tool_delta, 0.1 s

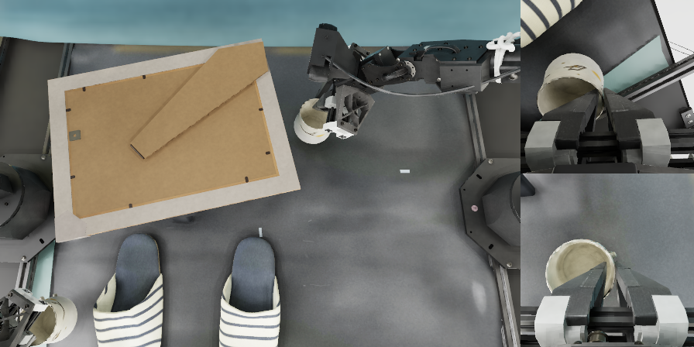R 100 596 314, -51 85 16, 21 -5 98, 6. L -367 594 -90, -2 100 -4, -50 -5 -86, 3. Camera 681, -1 96 29, 100 1 0

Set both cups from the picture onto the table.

R476495524502496502494 L493494529501498501497
